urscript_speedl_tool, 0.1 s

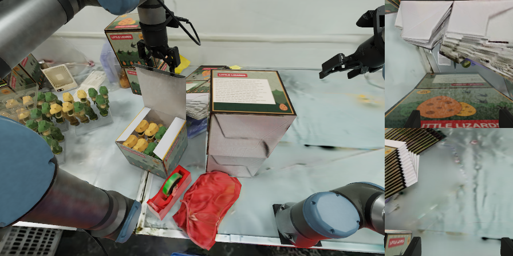R 463 336 469, 1 89 46, 100 0 -2, 87. L -118 366 542, 0 100 1, 92 0 -40, 88. Camera 756, -1 79 61, 100 1 0

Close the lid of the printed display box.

speedl(in_tool([0.000, 0.000, 0.000, 0.00, 0.00, 0.00]), a=5) # right
rq_move(2) # right
speedl(in_tool([-0.056, 0.000, 0.000, 0.00, 0.00, 0.00]), a=5) # left
rq_move(0) # left
